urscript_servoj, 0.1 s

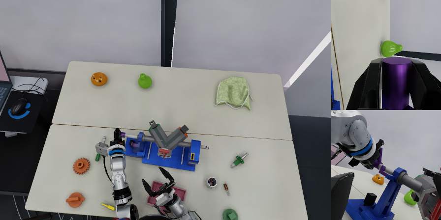R joints -10 -12 37 -1 -20 -31 -7, 253 44 150, 66 66 37, 50 -75 43, 81. L joints -42 -1 27 0 -73 8 42, 432 209 138, 93 19 -30, 31 -3 95, 22. Camera 39 -18 1109, 47 3 -88, 6 -100 0
servoj([-0.1662, -0.2134, 0.6464, -0.0171, -0.3406, -0.5436, -0.1246]) # right
rq_move(3) # right
servoj([-0.7291, -0.0258, 0.4664, 0.0052, -1.2786, 0.1397, 0.7302]) # left
rq_move(186) # left

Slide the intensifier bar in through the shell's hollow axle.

rq_move(0) # right
servoj([-0.7216, -0.0303, 0.4648, -0.0057, -1.2800, 0.1409, 0.7333]) # left
rq_move(138) # left
